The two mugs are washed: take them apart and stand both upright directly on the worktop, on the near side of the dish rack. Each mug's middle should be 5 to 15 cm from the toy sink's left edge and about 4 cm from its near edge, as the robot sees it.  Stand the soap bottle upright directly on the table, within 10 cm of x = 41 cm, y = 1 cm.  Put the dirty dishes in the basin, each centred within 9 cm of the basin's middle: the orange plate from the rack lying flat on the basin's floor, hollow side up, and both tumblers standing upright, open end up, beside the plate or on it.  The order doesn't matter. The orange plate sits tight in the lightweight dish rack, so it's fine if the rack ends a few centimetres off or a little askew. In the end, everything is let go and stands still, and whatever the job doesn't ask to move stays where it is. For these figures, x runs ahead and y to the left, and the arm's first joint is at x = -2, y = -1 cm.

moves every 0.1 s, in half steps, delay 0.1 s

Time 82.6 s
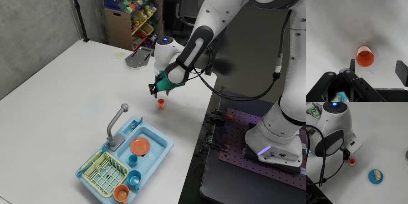C549 R513690425499600502406500467066e582538388

R500528520496490498500
R500528514496492498500
R500528512496492498500
R500526512498494498500
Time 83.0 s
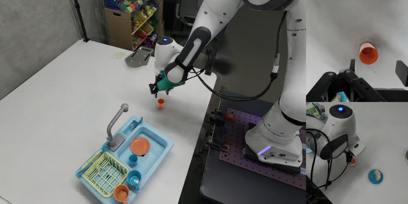C549 R514693427499600501406500465066e581541391

R500526514498494498500
R500524514498494500500
R500518512498494500500
R500514510498494500500
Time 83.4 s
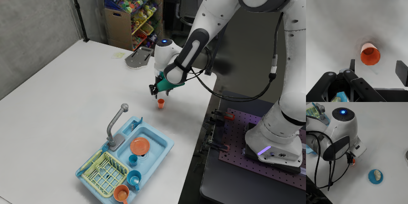C549 R514695428500600501406500465066e580542392

R498510508498494500500
R498508508498494500500
R500508506498494500500
R500508506498494500500
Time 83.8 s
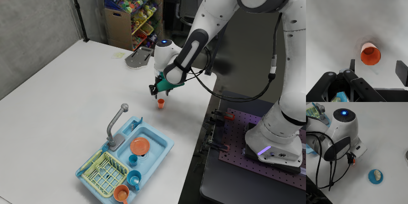C549 R514696429500600500407500464066e580543393

R500506504
R500504502
hold
hold
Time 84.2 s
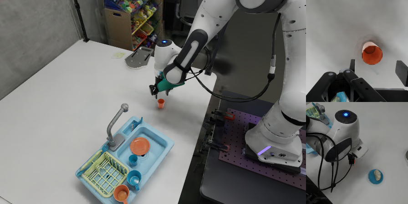C549 R514697430500600500407500462066e580544394

R498498496
R498498496
R498498496
R500498496
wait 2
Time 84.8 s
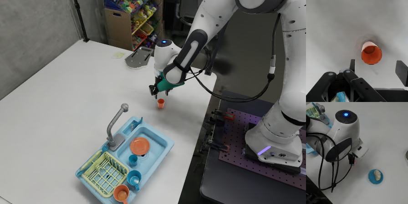C549 R514697430500600500408500462066e579545394

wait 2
R502520498
R500542498
R500542500
R496550504
R494550508
R494548512
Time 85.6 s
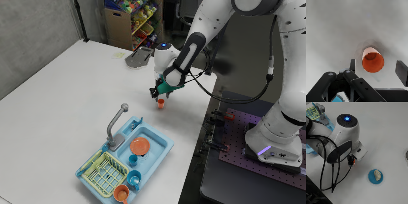C549 R514702428501600497407500462066e578547396

R494544512506500502500
R494540512506498502500
R492534512508498502500
R492530512508498502500
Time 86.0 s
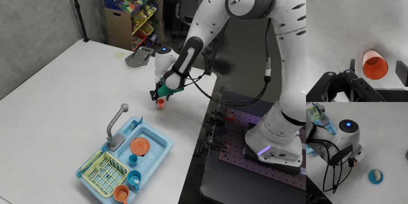C549 R515708428501600497407500463066e576551398

R494528512508498502500
R494526512508498502500
R496524512508498500500
R496518512508498500500
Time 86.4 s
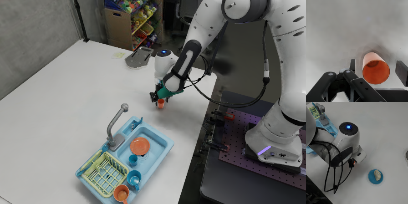C549 R514711428501600497407499463066e574553399

R496512512508498500500
R494508512508498502500
R496506512508498502500
R496506512506498502500
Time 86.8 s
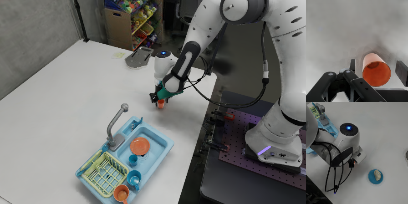C549 R514712428501600497407500462066e574554399

R498506510506498502500
R498506508
R498504506
hold
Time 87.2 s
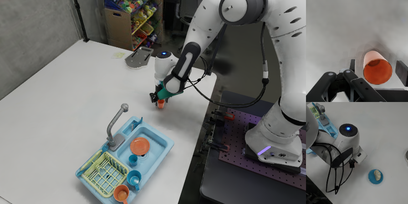C549 R514713429500600499408499461066e573555399

hold
hold
hold
R502500500500502500460
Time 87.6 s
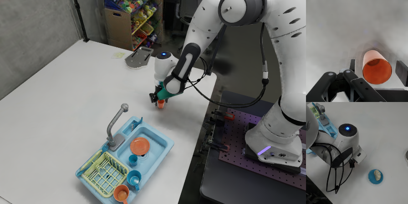C549 R514713430500600500408500461066e573555398

R502500500500502498460
R502498498500500498460
R500498498500500500460
R500498498500500500460
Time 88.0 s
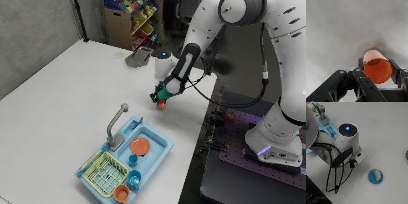C549 R514713430500600500407500462042e573555398

R502498498500500500460
R502488498500500500460
R502478498500500500460
R502458498
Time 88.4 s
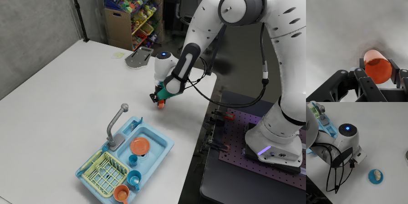C549 R514713430500600500408500462040e573555398

R502438498
R504418496
R510404490
R514420484
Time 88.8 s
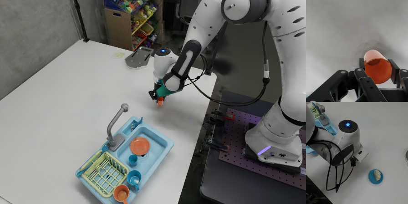C549 R512709431499600501408500462040e574553397

R518444482
R520468480494502498490
R518484480494502498490
R516488480494502498490
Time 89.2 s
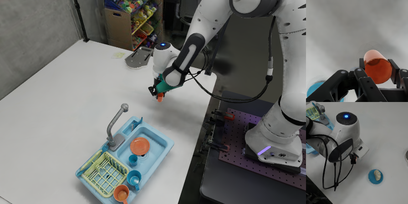C549 R512700432500600503408501461040e577547394

R512488482494502498490
R510486486494502500490
R506488492
R504490496
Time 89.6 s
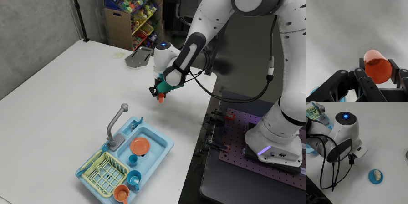C549 R513699430500600501407501463040e578546394

R504496500
hold
hold
R498504500
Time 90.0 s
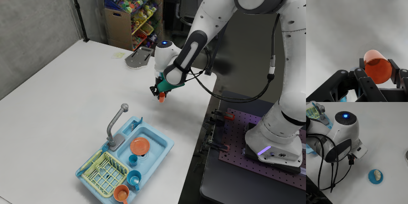C549 R514698429500600500407500463040e579545394

R496504502
R496504502
R496504502
R496504502
R496504502
R496504502
R494480492
R492458480500498500490
R489444458500494500490
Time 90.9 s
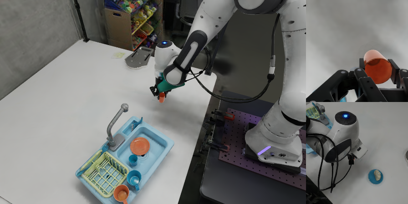C549 R514698429500600500407500462040e579544394

R491434438500490500490
R495440422502486498490
R499448412502484498490
R502458406502484498490
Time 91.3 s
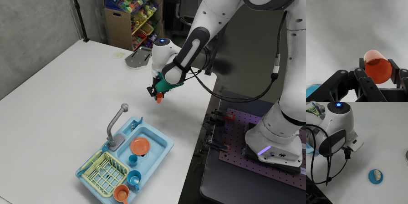C549 R510692423499600499409499458040e581541390

R500466404502484498490
R500470406502486498490
R498472408504486498490
R498472410504486498490
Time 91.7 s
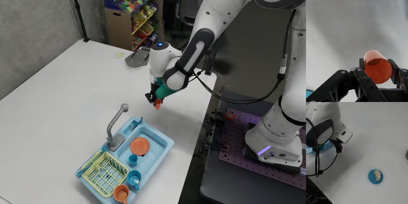C549 R508688409499600498414499450040e581536384

R496472410504488498490
R496472410504488500490
R496472410504488500490
R495472412504488498490
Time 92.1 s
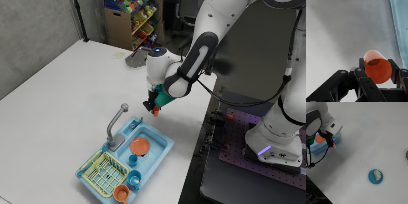C549 R505685395500600498419499441040e581534379

R495472412504490498490
R495474412504490498490
R495474412506490500490
R495474412506490500490
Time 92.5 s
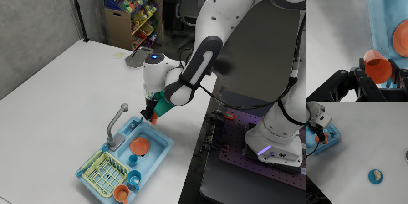C549 R503682379500600498425498434040e580532373

R495474414506488500490
R495474416506488498490
R493474416506488498490
R493476416506488500490
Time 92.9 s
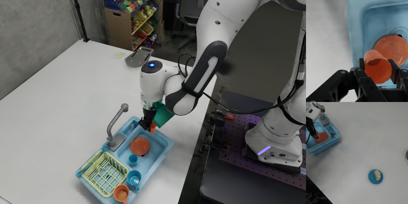C549 R501680367500600498430498428040e580530368

R491480416506488500490
R489492418506488500490
R489504420506488500490
R485528430506488500490
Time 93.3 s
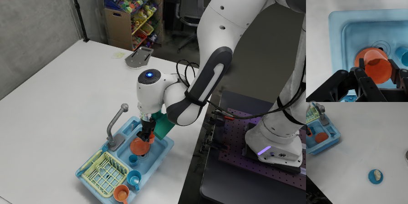C549 R499678351500600498438498422040e579530363

R483548438506488500490
R483574454504490500490
R481590470502490500490
R480576486
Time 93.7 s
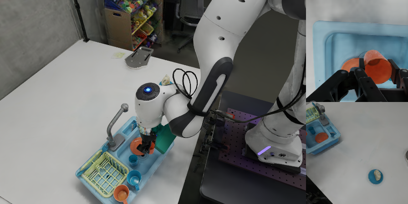C549 R499681341501600499443500418040e575531361

R480574496
R480566500
R480562502504502506490
R482554500504502506490
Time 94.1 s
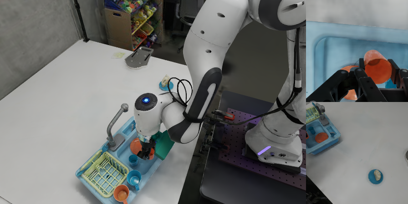C549 R499691339502600498446500416040e568538362

R484546500504502504490
R484540500504502504490
R484534502504502504490
R484532502504502506490
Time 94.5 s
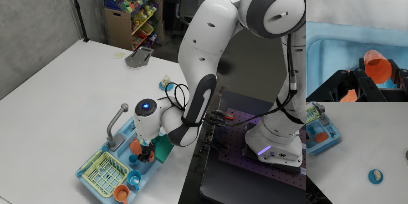C549 R498698339503600498447500415040e564542362

R486530502504502506490
R488530502504502506490
R488528502504502504490
R488522502504504504490
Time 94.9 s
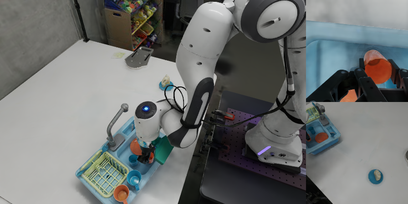C549 R498701339502600498447500415040e562544361

R486516502504504504490
R486512502504502506490
R488510504504502506490
R490510504504502504490
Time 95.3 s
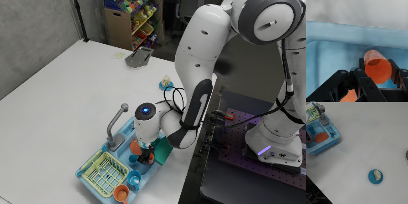C549 R498702339502600498447500415040e561545361

R490510502504504504490
R492508500
R494506500
R496504500
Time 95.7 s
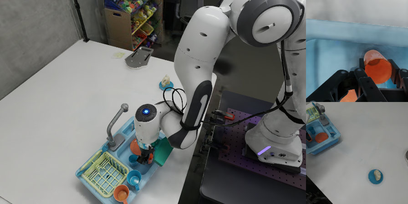C549 R497703339501600500446500416040e560546361

hold
hold
hold
hold
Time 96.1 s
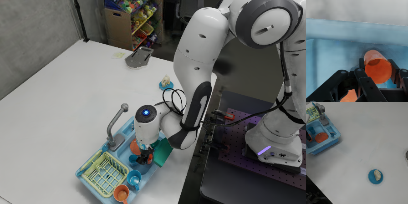C549 R496704339500600500446500416040e560546360

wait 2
R502498500500498500523
R502498500500498500523
R502496500500498500523
R502496500500500500516
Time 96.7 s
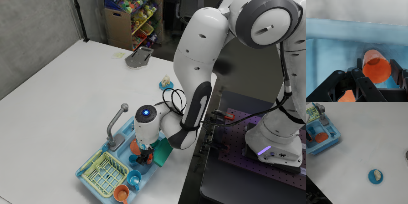C549 R496704339500600500446500416052e560546360

R502494500500500500507
R502490500
R502464500
R502436500
R506416516
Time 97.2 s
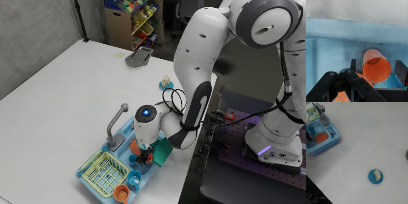C549 R496703339500600500446500416063e560545360

R517404534500498498500
R531416561500492496500
R541434581498488494500
R546454591498484494500
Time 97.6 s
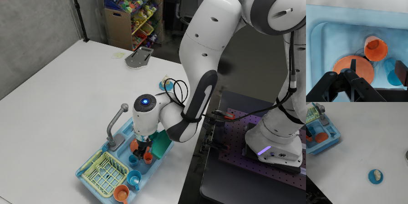C549 R494692344498600501447499415063e566540363

R548470593498482494500
R547480589498478494500
R543486585498476494500
R541488585496476496500
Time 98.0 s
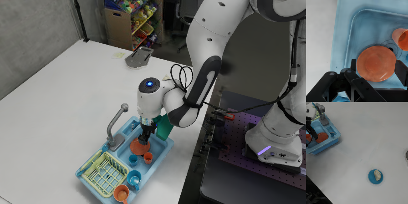C549 R498689359498600501454500411063e572536369

R539488585496476496500
R537488585498476496500
R535488585498476498500
R535488585498474498500
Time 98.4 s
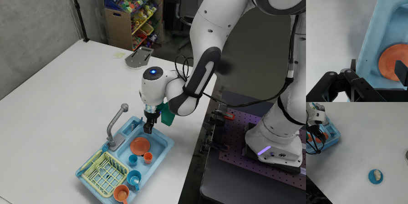C549 R501689374499600501463501407063e575536375

R535488585498474498500
R533488585498474498500
R531488587498474498500
R529488586498474498500
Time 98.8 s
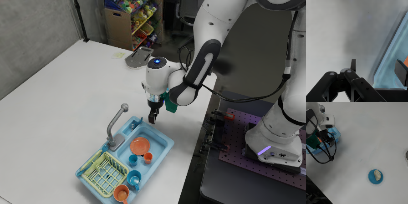C549 R504689386499600501472500404063e578536380

R527488586498474498500
R525490588498472498500
R523492588498472496500
R521494588498472496500
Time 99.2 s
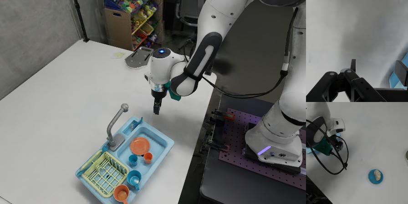C549 R508688400498600501482501402063e582536385

R519498588498474496500
R517502586496474498500
R517504586496474498500
R515506588496472498500
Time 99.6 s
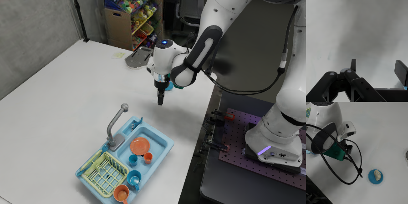C549 R512687416499600502495502400063e587537390

R515506588496472498500
R513504588496472498500
R513504588496474498500
R512504590496474498500
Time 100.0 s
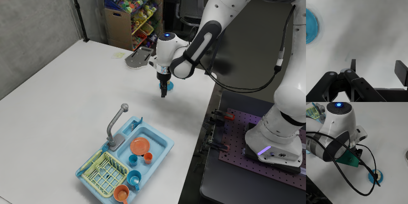C549 R515687430499600502506502400063e590539396

R510504590494474498500
R510506590494472498500
R508506590494472498500e513534542
R508506590494472500500e511534540
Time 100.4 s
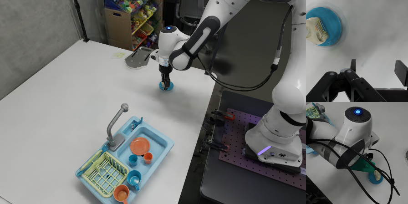C549 R519687444500600502517502401063e593542401

R508506590494474500500
R510506590494476500500
R511506588494478500500
R505506562494482500500
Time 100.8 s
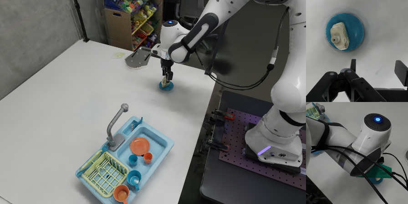C549 R521687458500600503528503404063e595546406

R503506554492486500500
R499506548492488500500
R499504546492490500500
R497504540492492502500
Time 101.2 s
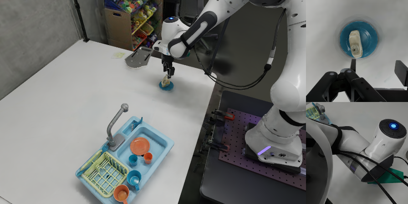C549 R523688467501600503534503406063e596549409

R497504532492494502500
R498504526492494502500
R496502520492496502500
R496500516492496502500
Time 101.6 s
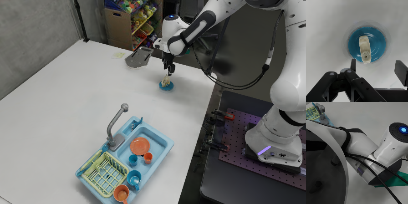C549 R524688473501600503536502407063e596552411

R496500516492496502500
R496500514492496502500
R496500514492496504500
R496500508492496504500
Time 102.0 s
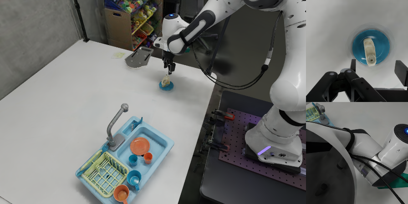C549 R525688476501600503536502407063e596553413

R494500502492496504500
R494500498492498502500
R492500494492498502500
R492500494492498502500
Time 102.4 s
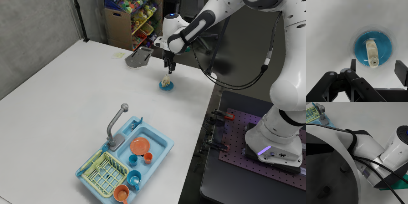C549 R525688478501600503537503407063e597554413

R490500494492498502500
R490498496494498502500
R492498496
R494500496
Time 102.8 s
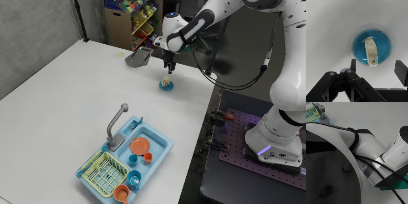C549 R525688477501600501537500407063e597554413

hold
hold
hold
hold
